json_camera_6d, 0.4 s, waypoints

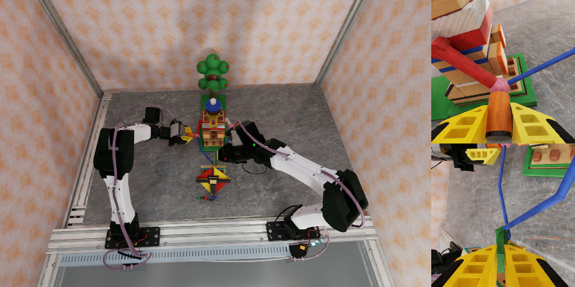R 19 50 910, -69 17 71, 73 15 67, 6. L -114 -35 1050, 94 9 33, 1 96 -28, 20. Camera 956, 0 -52 -85
{"right": {"position": [0.019, 0.050, 0.910], "rotation": [-0.008, -0.974, 0.225, 0.725, 0.149, 0.672], "gripper": 0.006}, "left": {"position": [-0.114, -0.035, 1.050], "rotation": [0.346, -0.266, -0.900, 0.011, 0.960, -0.280], "gripper": 0.020}}

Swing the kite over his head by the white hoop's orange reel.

{"right": {"position": [0.019, 0.046, 0.905], "rotation": [0.004, -0.990, 0.144, 0.706, 0.105, 0.701], "gripper": 0.002}, "left": {"position": [-0.114, -0.035, 1.049], "rotation": [0.347, -0.278, -0.896, 0.012, 0.956, -0.292], "gripper": 0.014}}
